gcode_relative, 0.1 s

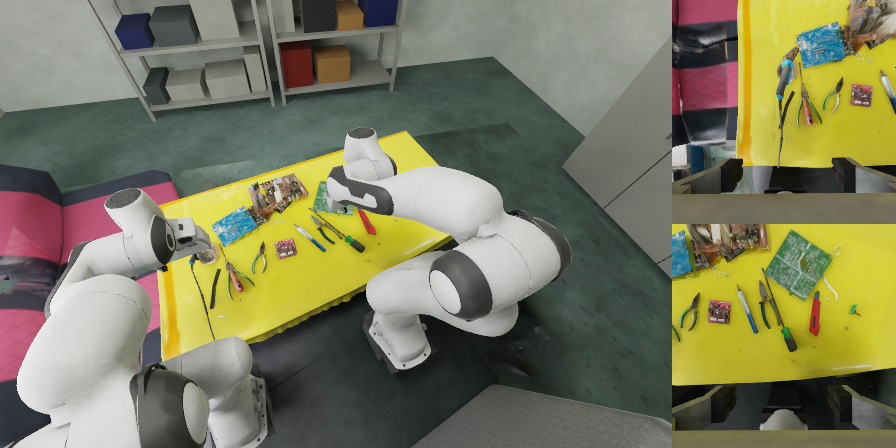R 323 -278 305, -4 0 -100, 1 -100 0, 78. L 330 282 314, 1 0 -100, 2 -100 0, 78. Camera -220 34 1056, 54 -23 -81, -40 -92 0

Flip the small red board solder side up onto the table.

T1 G91 G1 X4.5 Y8.2 Z-9.8 A0.0 B0.1 C3.1 S78.0
